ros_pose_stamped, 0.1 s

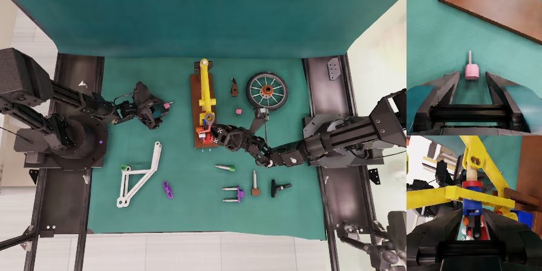R 25 -7 156, 53 79 -32, 20 -49 -85, 27. L 145 165 16, 39 -69 -61, -86 -51 3, 38. Camera -150 25 793, 22 -2 -97, 0 -100 2
right_pose: {position: {x: 0.0249, y: -0.0066, z: 0.1556}, orientation: {x: -0.811, y: 0.054, z: -0.290, w: 0.504}}
right_gripper: {position: 0.0270}
left_pose: {position: {x: 0.1450, y: 0.1651, z: 0.0164}, orientation: {x: 0.782, y: -0.440, z: 0.377, w: 0.230}}
left_gripper: {position: 0.0377}

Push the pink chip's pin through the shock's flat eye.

right_pose: {position: {x: 0.0249, y: -0.0066, z: 0.1555}, orientation: {x: -0.811, y: 0.054, z: -0.291, w: 0.504}}
right_gripper: {position: 0.0000}
left_pose: {position: {x: 0.1449, y: 0.1649, z: 0.0165}, orientation: {x: 0.782, y: -0.440, z: 0.377, w: 0.230}}
left_gripper: {position: 0.0334}
